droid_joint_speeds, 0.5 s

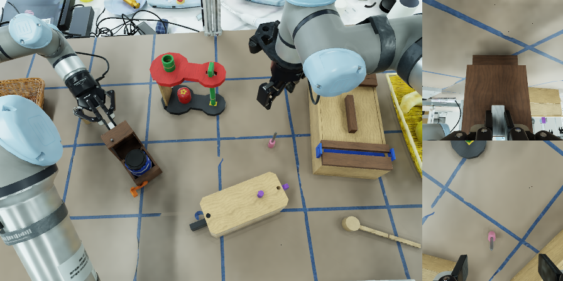R joints 98 -76 92 -108 -90 -28, 558 -160 220, 0 0 -100, 59 -81 0, 77. L joints -74 -140 -60 -131 73 -10, 556 313 118, -72 -52 -45, 58 -81 -1, 15. Camera 174 -3 817, 41 3 -91, -3 -100 -4

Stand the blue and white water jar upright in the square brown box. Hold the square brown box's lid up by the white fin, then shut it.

[0.00, 0.00, 0.00, 0.00, 0.00, 0.00, 0.12, -0.05, 0.44, -0.46, 0.54, 0.05, -0.17, 1.00]
